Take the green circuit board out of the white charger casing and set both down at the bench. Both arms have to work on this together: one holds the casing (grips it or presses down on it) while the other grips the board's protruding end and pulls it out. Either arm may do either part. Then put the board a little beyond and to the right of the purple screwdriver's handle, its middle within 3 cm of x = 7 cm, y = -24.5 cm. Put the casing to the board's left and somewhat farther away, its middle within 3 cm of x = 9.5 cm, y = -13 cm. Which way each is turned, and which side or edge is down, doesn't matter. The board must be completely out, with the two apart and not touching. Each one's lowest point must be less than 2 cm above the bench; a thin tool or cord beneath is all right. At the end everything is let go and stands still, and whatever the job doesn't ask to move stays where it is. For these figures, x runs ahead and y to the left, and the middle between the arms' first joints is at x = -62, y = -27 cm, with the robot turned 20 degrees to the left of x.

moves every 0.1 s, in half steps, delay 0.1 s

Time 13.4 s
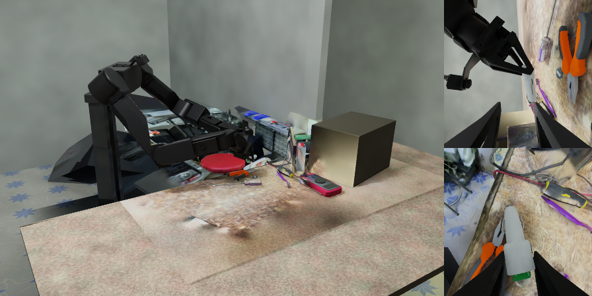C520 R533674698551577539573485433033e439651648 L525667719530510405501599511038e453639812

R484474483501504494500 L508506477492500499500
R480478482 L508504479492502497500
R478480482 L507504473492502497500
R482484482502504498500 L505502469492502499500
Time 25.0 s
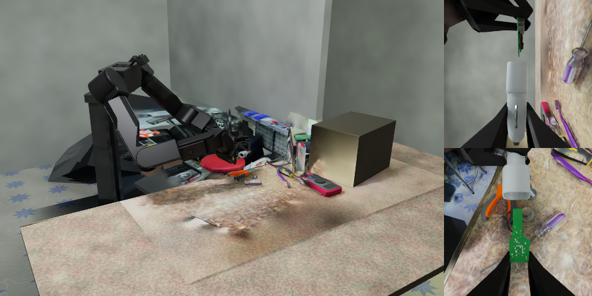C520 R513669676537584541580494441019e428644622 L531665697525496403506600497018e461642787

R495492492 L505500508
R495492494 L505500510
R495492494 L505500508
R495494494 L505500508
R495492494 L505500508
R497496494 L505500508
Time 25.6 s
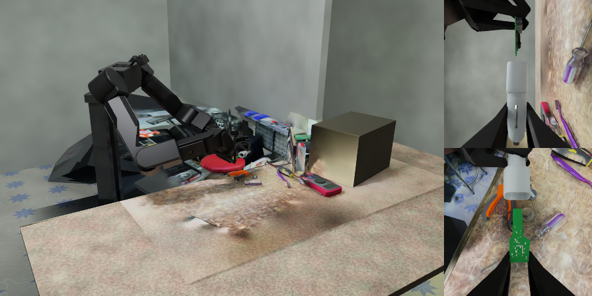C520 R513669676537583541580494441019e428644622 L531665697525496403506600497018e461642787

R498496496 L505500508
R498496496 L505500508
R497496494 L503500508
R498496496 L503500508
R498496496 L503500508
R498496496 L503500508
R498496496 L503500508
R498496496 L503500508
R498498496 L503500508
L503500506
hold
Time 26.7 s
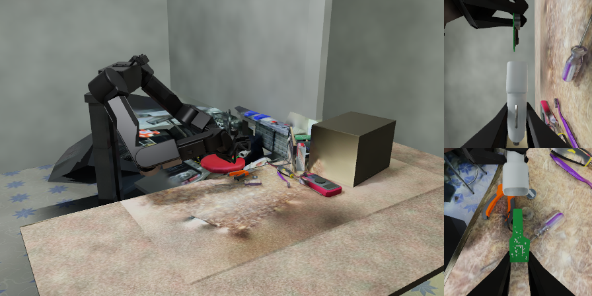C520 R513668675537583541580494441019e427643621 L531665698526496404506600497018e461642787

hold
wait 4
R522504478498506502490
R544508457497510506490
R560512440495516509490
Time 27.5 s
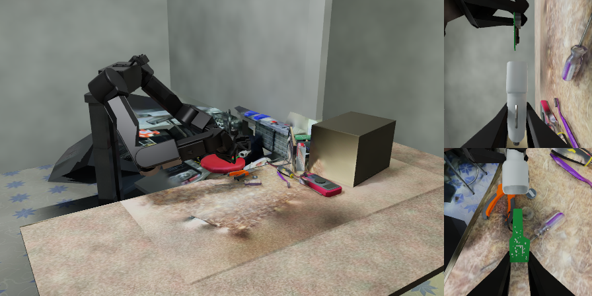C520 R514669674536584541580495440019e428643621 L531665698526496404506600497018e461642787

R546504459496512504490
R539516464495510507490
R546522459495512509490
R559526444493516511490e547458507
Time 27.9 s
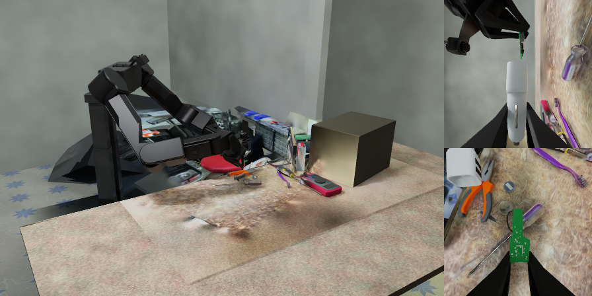C520 R522671664536586536575496434019e433638620 L531665698526496404506600497018e461642787

R543512470497510506490e535468507
R536526474495508509490
R541538472495510509490
R548552459493516513490
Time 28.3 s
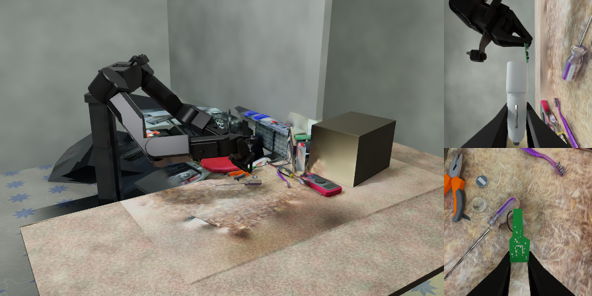C520 R530674656536588532570497429019e439632621 L531665698526496404506600497018e461642787

R534528475497510508490
R521538486497508508490
R517550492497508506490
R511560493495510511490
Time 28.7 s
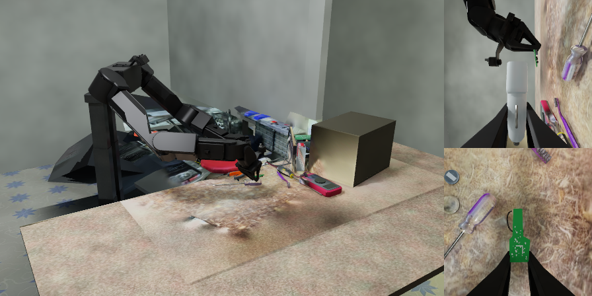C520 R536680650535589528565499424019e445628624 L531665698526496404506600497018e461642787

R512544495495508509490
R512532495495506507490
R508526499496502504490
R505522506
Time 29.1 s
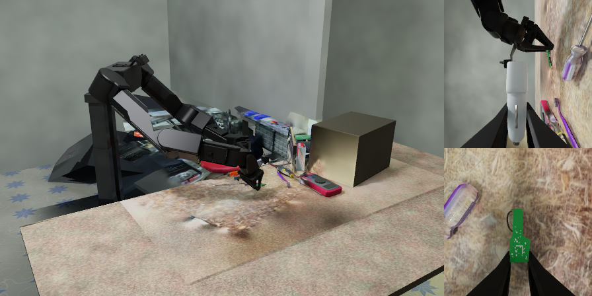C520 R538689648533591525561500420019e449626628 L531665698526496404506600497018e461642787

R500522504
R503518506
R505514508
R505514508
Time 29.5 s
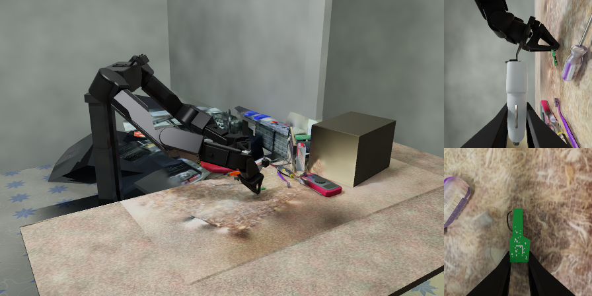C520 R538692648533591525560500420019e450625630 L531665698526496404506600497018e461642787

R503516508
R501510508
R501504508
R505500510
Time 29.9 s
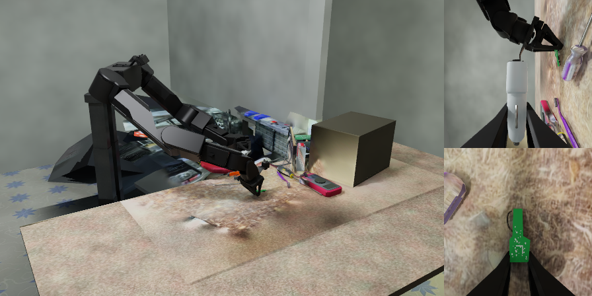C520 R538695648532591525560500420019e451624631 L531665698526496404506600497018e461642787

R505498510
R503500508
R505498510
R505498510
R503498510
R505498510
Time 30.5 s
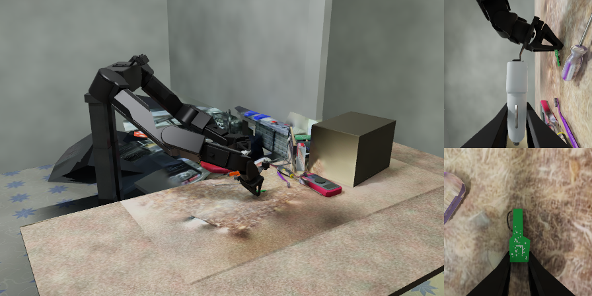C520 R538695648532591525560500420019e451624631 L531665698526496404506600497018e461642787

R505500510
R505500510
R503500508
R503498510
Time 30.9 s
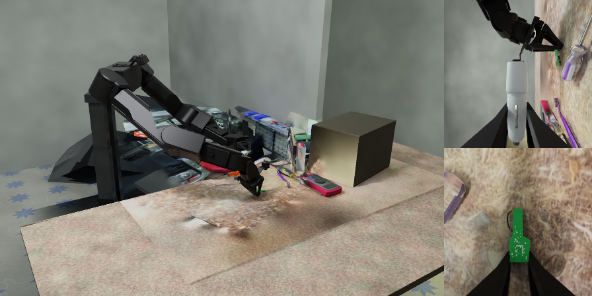C520 R538695648532591525560500420019e451624631 L531665698526496404506600497018e461642787

R505498510
R503500510
R503498510
R505498510498498500516
R505498510498498500516
R503500508498498500514
R505498510
R505498510
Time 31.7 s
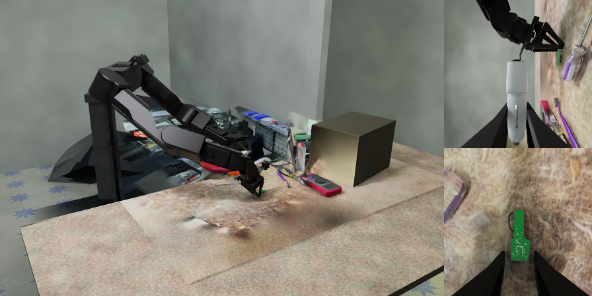C520 R538695648532591525560501420033e451624631 L531665698526496404506600497018e461642787

R503500510
R505498510
R503474510
R503450508
R503410530505490491521
R488400523503486490521
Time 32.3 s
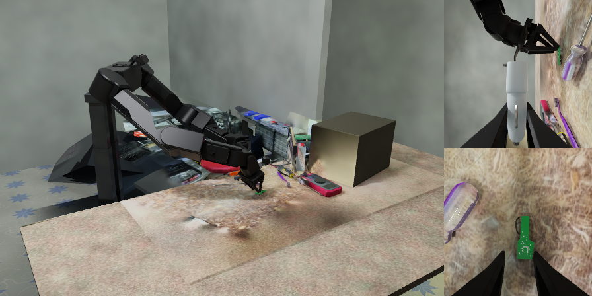C520 R538689650530592524562501421037e450625629 L531665698526496404506600497018e461642787

R472408545503482486512
R461422570503480486500
R458446585503480488500
R463462576503484488500
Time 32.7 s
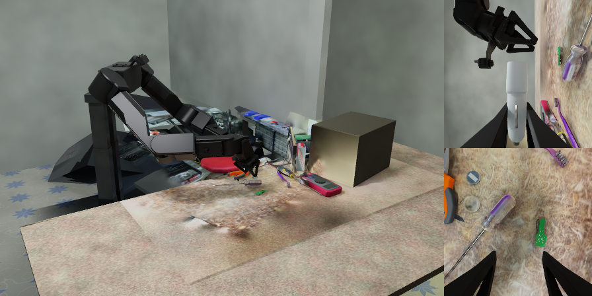C520 R531674659531591529569499428053e442632624 L531665698526496404506600497018e461642787

R468466563503488490500
R468474565503486492500
R471480569503486492500
R473484573503488494500
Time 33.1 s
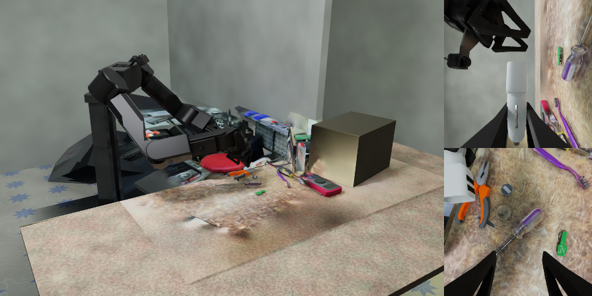C520 R524669670533589532575496434053e437637624 L531665698526496404506600497018e461642787

R484488580503486494500e509502513
R497490589503486494500e522494520
R499498574497486494500
R506488558501490494500
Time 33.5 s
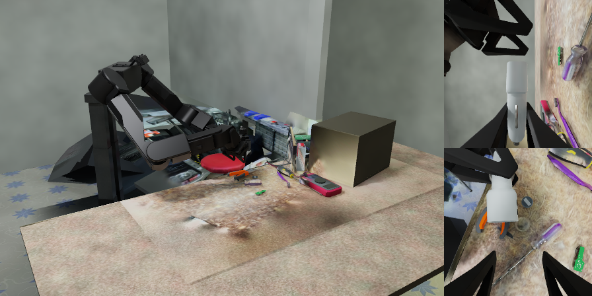C520 R520669682533587536579495439053e437639626 L531665698526496404506600497018e461642787

R512490543500494496500
R519492534
R521494532
R519500526e525482514
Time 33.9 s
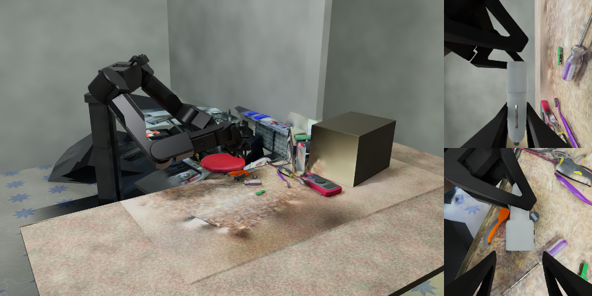C520 R522667689534586539581494442053e440638629 L531665698526496404506600497018e461642787

R516504521e521482508
R511500511
R511498509498500500495
R512500515500500500495
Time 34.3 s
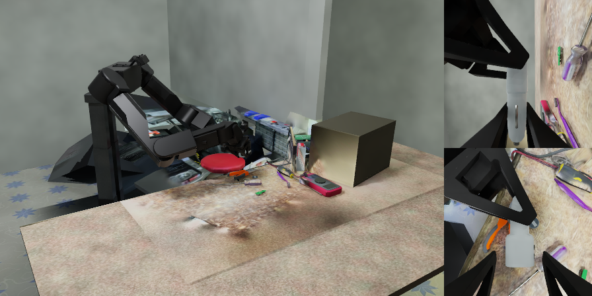C520 R524668692534586538581493442052e443636631 L531665698526496404506600497018e461642787

R514500521
R512500521
R509498513
R509498507
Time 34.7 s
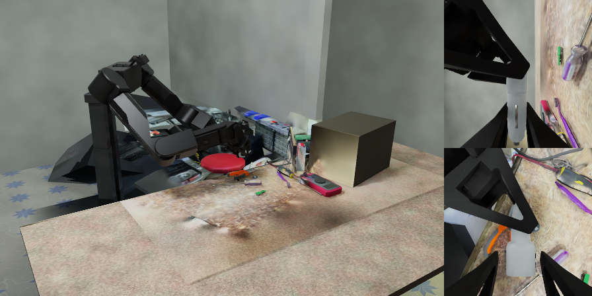C520 R524668694534586539581494442048e444636632 L531665698526496404506600497018e461642787

R509500505
R507500507
R507500507
R507498507
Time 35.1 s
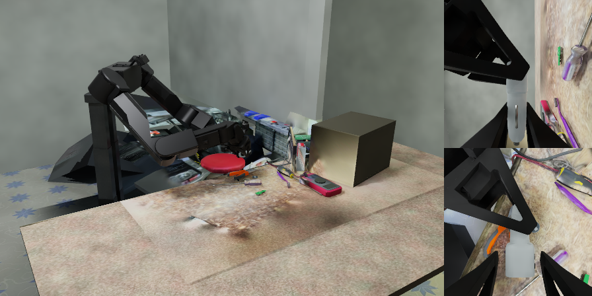C520 R525668694534586539581494442048e444636632 L531665698526496404506600497018e461642787

R507500507
R507498507
R507498507
R507498507
R507498507
R507498507
R505500506
R502502504
hold
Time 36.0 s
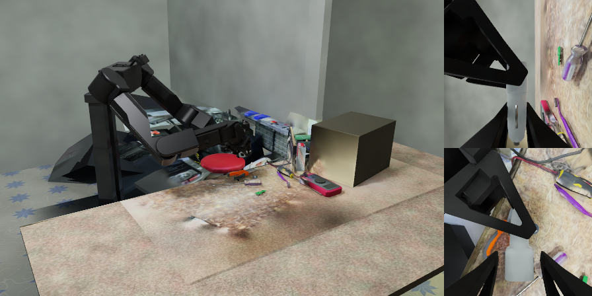C520 R525667694534586538581493442048e445636633 L531665698526496404506600497018e461642787

hold
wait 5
R500500500500500500460
R500500500498500500460
R500500500500500500466
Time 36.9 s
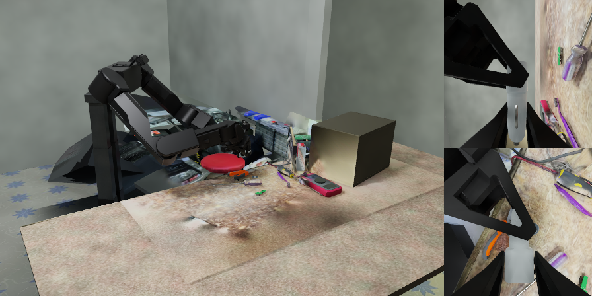C520 R526667695534586538581493442031e445636633 L532665698526496404506600497018e461642787

R500500500500500500471
R500500500500500500472
R500500500500500500472
L500500498500500500522
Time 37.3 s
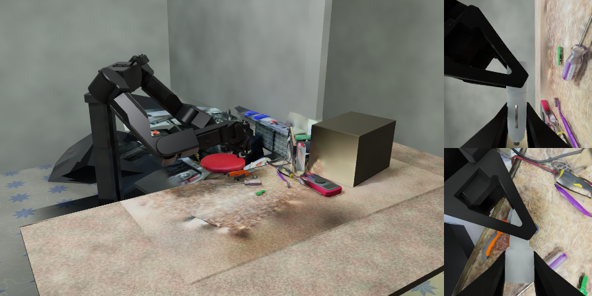C520 R526667695534586538581493442029e445636633 L532665698526496404506600497018e461642787

L500500498500500500522
L500500500500500500516
hold
hold
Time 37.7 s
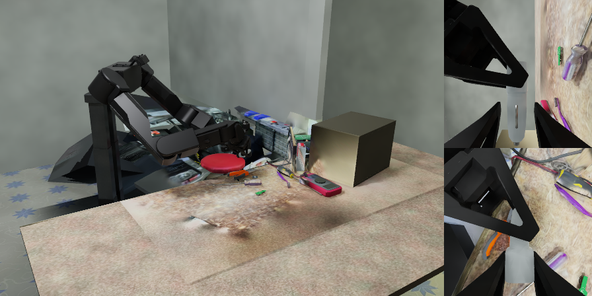C520 R526667695534586538581493442029e445636633 L532665698526496404506600497038e461642788

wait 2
R504498480 L494502525
R510498461 L487502548
R528500455502514502490 L483502574
R542504454502530504490 L478510581
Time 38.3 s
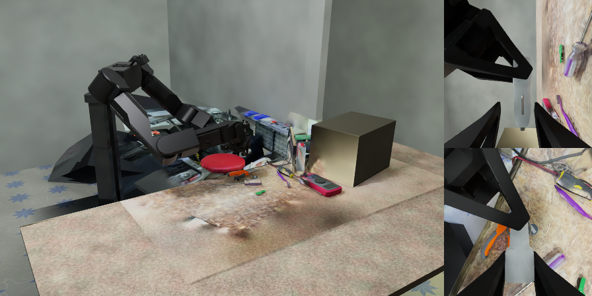C520 R527667693534586538582493443029e446635633 L531664703526495404507600497039e460642792

R533506467502524502490 L477510556
R537504472502526500490 L480502542
R546502475504532502490 L484496538
R550506479506534501490 L487498527
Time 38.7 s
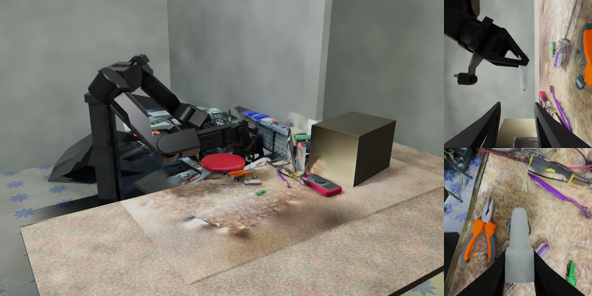C520 R534670686540587530569494428029e447634634 L528665714526495404507600497039e456643802

R552510475504534502490 L494504517
R548520473504534504490 L494502501
R547524471504536504490 L494500497
R542530476504536504490 L496502498
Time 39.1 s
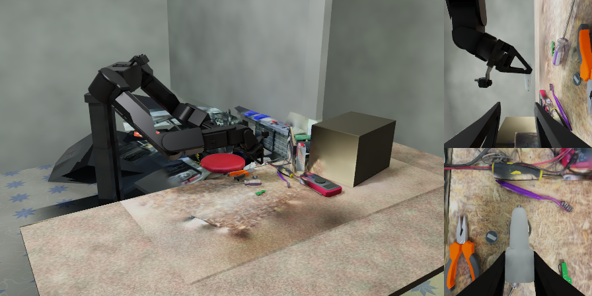C520 R544672681546586522549496413029e450633639 L527665717526495404507600497039e454643804

R540536478504536504490 L496504500
R532546481504536504490
R526550481504536504490
R511536489504520504490
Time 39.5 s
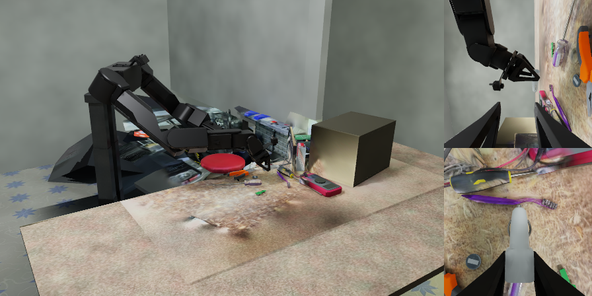C520 R552679677550586511526497403029e454632646 L527665717526495404507600497039e454643804

R503534494502518504490
R505530489504524502490
R502536498504522504490
R500524502504512502490
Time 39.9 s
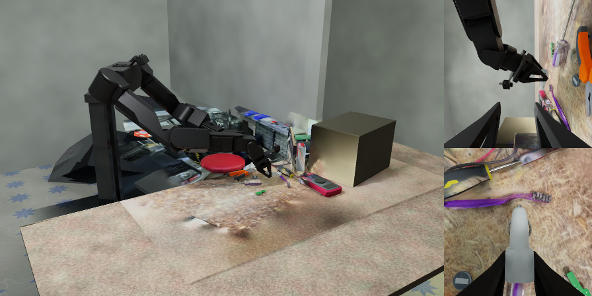C520 R554686676550586504511499401029e456632651 L527666717526495404507600497039e454643804

R500520498
R501516494
R497520494
R498516500
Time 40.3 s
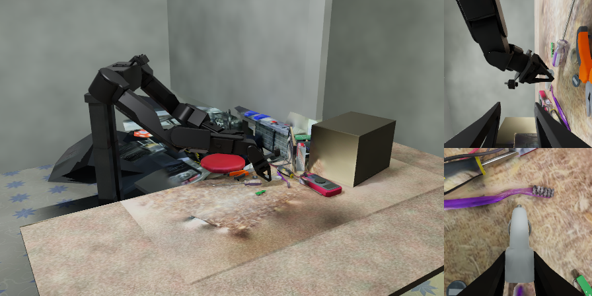C520 R554690675550587503507499400029e456633654 L527666717526495404507600497039e454643804

R500514500
R500514500
R500514498
R500508498
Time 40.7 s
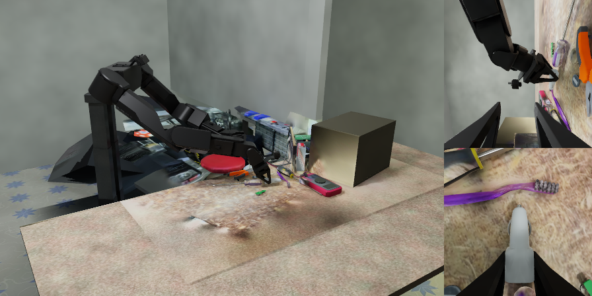C520 R554693676550587503507499400029e457632655 L527666717526495404507600497039e454643804

hold
hold
hold
hold
